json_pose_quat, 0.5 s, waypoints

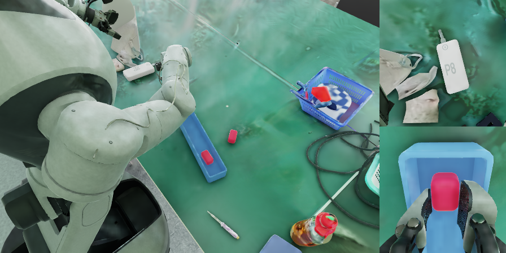R 415 158 37, 6 23 -97, 97 -25 0, 28. L 351 445 247, 74 -31 -59, -39 -92 0, 121. Camera 3 -475 847, 36 45 -82, 78 -62 0
{"right": {"position": [0.415, 0.158, 0.037], "rotation": [0.074, -0.784, -0.608, -0.097], "gripper": 0.028}, "left": {"position": [0.351, 0.445, 0.247], "rotation": [0.090, 0.875, -0.179, 0.441], "gripper": 0.121}}

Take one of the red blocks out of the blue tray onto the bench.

{"right": {"position": [0.416, 0.157, 0.037], "rotation": [0.074, -0.784, -0.609, -0.096], "gripper": 0.025}}
